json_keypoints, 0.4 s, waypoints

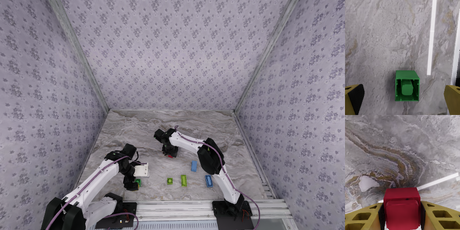R 307 19 26, 10 -8 -99, -34 -94 5, 31. L 136 204 77, -4 -31 -95, -100 -4 6, 81. Camera -119 37 875, 68 -3 -73, -2 -100 3
{"right": {"points": [295.3, 28.5, 144.7, 315.5, 42.6, 24.6, 298.1, -5.4, 26.9]}, "left": {"points": [141.7, 241.1, 190.9, 85.9, 201.8, 79.9, 187.0, 205.6, 74.0]}}

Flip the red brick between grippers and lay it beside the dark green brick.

{"right": {"points": [274.6, -9.1, 199.0, 302.0, 49.0, 95.6, 291.2, 13.1, 80.5]}, "left": {"points": [162.9, 233.2, 206.0, 111.4, 158.2, 112.6, 213.4, 159.9, 110.8]}}
